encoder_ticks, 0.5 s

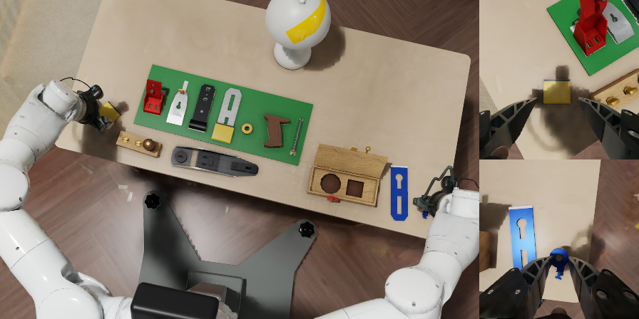R joints -7 -29 -40 -40 83 37 37, 431 -588 36, 20 1 -98, 6 -100 0, 32. L joints -8 -39 53 -62 -81 26 -33, 497 407 45, 22 -15 -96, -57 -82 0, 69. Camera 163 -93 1413, 20 5 -98, 20 -98 -1
1973,1720,1595,1597,2996,2466,2469,32,1953,1604,2654,1340,1122,2347,1677,69

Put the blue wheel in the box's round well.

2055,1768,1593,1497,2974,2514,2425,20,1953,1604,2654,1340,1122,2347,1677,70
